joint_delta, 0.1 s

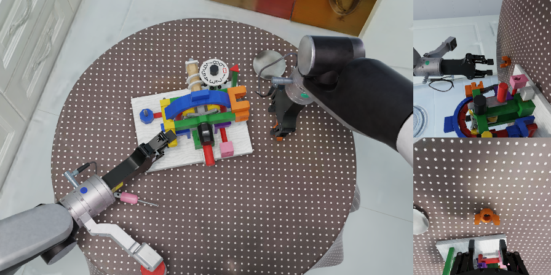R joints 98 20 -131 -62 -129 -17 -55, 505 -112 74, -3 19 -98, -99 -12 1, 38. L joints -35 58 81 -102 41 10 22, 435 82 122, 70 -70 -13, -3 15 -99, 16. Camera 123 -6 1075, 32 2 -95, 6 -100 0

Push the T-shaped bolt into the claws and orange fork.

R491503526551511595452496 L501498501500501501499484
